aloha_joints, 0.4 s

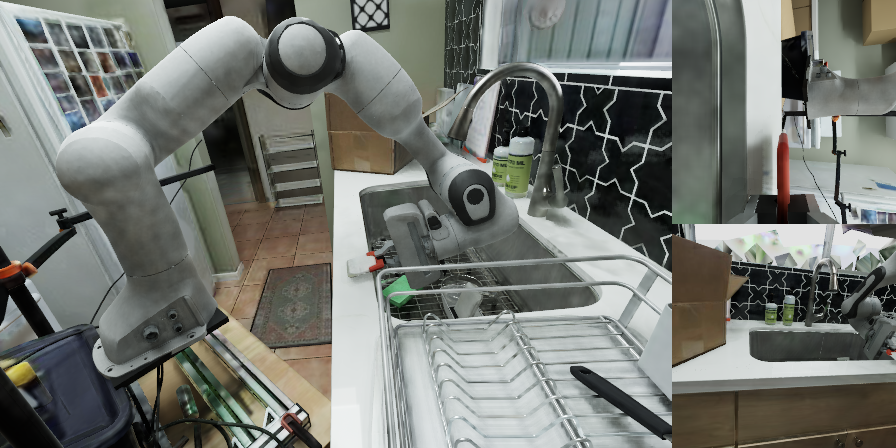R joints -22 60 -18 -85 19 67 131, 367 -227 280, -68 68 -26, -19 18 97, 5. Camera -111 -625 677, 60 67 -44, 70 -71 -12
[-0.384, 1.053, -0.306, -1.479, 0.329, 1.162, 2.287, 0.07]

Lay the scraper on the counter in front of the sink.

[-0.385, 1.074, -0.301, -1.473, 0.334, 1.168, 2.287, 0.01]
